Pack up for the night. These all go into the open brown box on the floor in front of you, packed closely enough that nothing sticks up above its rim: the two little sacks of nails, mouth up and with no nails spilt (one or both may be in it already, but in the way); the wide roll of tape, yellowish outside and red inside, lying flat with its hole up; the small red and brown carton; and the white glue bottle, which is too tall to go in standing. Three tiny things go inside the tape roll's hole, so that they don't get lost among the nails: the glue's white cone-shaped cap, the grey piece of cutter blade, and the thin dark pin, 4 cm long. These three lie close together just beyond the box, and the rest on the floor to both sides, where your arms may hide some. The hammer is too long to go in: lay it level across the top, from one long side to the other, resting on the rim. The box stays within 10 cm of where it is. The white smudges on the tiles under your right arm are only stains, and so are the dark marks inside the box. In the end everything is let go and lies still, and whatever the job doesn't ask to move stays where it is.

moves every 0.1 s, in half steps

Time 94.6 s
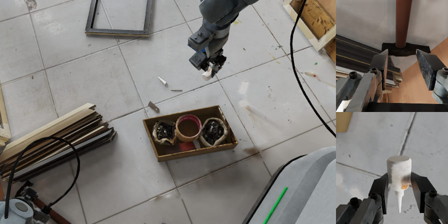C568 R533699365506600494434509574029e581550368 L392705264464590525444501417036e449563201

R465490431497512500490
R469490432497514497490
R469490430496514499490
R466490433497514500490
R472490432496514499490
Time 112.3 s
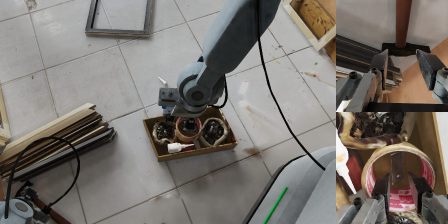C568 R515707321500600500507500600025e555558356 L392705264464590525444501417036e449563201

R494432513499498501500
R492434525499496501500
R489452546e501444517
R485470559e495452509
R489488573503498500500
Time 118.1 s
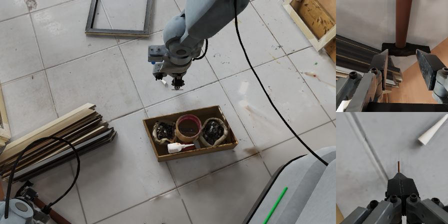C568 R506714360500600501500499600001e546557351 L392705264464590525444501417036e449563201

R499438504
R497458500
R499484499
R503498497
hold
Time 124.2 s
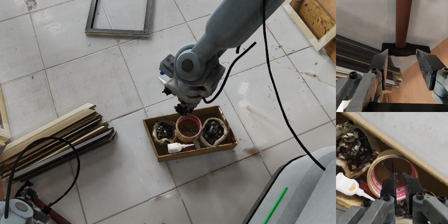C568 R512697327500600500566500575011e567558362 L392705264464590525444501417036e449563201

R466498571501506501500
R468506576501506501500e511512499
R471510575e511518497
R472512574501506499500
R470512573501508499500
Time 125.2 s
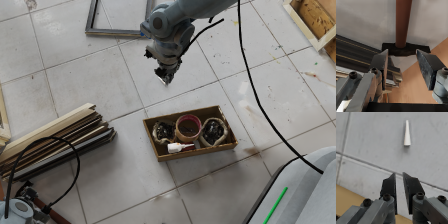C568 R498701358500600500570500571011e563562359 L392705264464590525444501417036e449563201

R484510539500504500500
R483508544
R491504532
R493508523
R494512519
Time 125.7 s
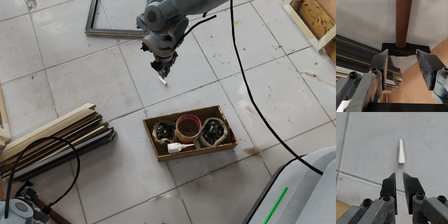C568 R495703365500600500571500570011e560564357 L392705264464590525444501417036e449563201

R494512519
R495510517e480500490
R497508516501502499500e480498490
R496506520
R493504520
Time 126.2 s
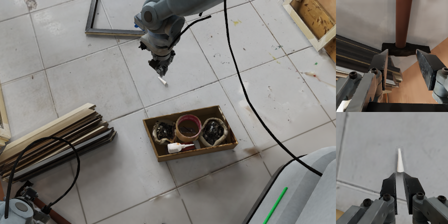C568 R493705368500600500572500570011e556565354 L392705264464590525444501417036e449563201

R497506516
R501506508
R503502505
R503502503
hold
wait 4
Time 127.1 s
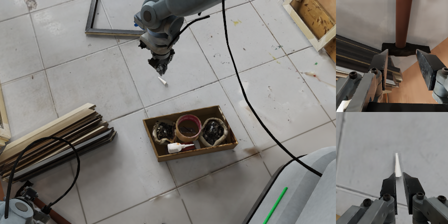C568 R493706370500600500572500570011e555566353 L392705264464590525444501417036e449563201

R501516499500500500515
R503530497500498500515
R505534497500496500511
R504522501
R502516504
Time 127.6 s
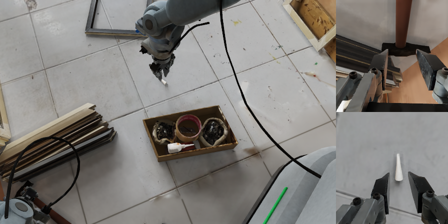C568 R493712369500600500570500571026e553571349 L392705264464590525444501417036e449563201

R500516503
R501516501
R502516504
R500514503
R500516503
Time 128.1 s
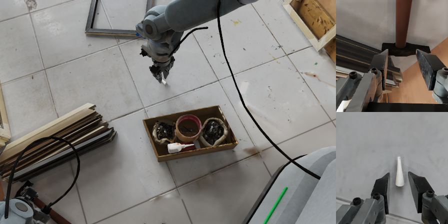C568 R493715369500600500570500571026e551574346 L392705264464590525444501417036e449563201

R500510503
R503504503e490496496
Re493492499
hold
hold
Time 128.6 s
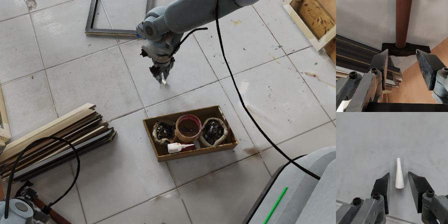C568 R493716369500600500570500571026e550574345 L392705264464590525444501417036e449563201

hold
hold
hold
R500500500500500500474
R500500500500500500474
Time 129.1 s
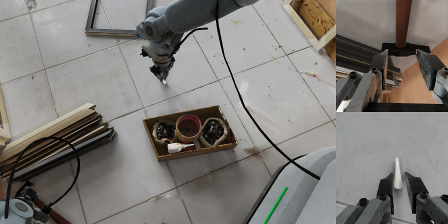C568 R494716370500600501570500571012e550574345 L392705264464590525444501417036e449563201

R499500499500500500484
R499500499500500500493
R499500499500500500493
R497498500500500500493
R499500501
R500500500
hold
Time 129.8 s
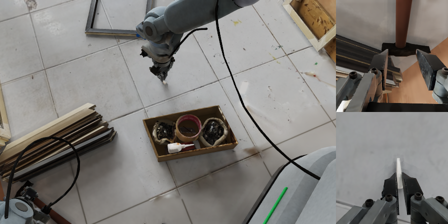C568 R493716369500600500570500571008e550573346 L392705264464590525444501417036e449563201

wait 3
R501484499
R503470497
R503456481
R506450463
R514456443
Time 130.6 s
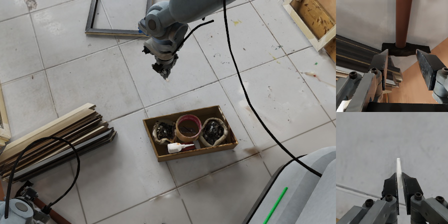C568 R496709368501600502571498570008e554566353 L392705264464590525444501417036e449563201

R516462431
R520470427
R521474428e538488523
R523476429e541496520
R523478429496502502493
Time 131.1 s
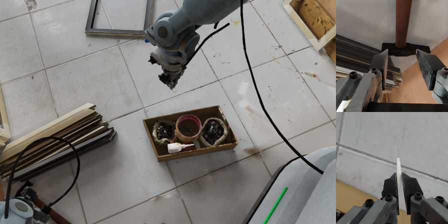C568 R502701352500600501571499570008e564560360 L392705264464590525444501417036e449563201

R524478428
R524478431
R520476432
R523474432e536512508
R523474435e539516508
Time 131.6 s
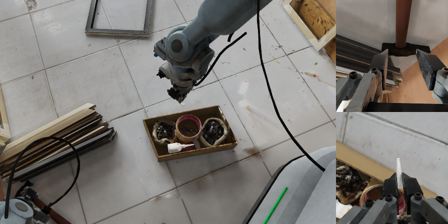C568 R509696337500600501572499570008e570559363 L392705264464590525444501417036e449563201

R524478431
R524486428
R526494432
R524520443e512536489
R520542453e507548483
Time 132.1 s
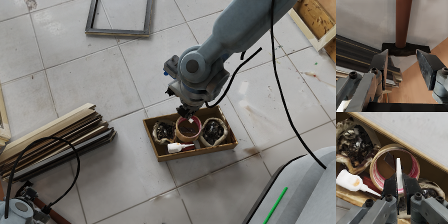C568 R514695323500600501571500570008e574563363 L392705264464590525444501417036e449563201

R512554471500502500493
R501550490
R499542501
R500526503
R497522500
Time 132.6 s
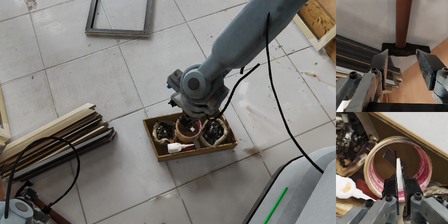C568 R517706320500600501572500569008e573570359 L392705264464590525444501417036e449563201

R496522499
R499522499
R500518500
R499516501
R499516499e505516491
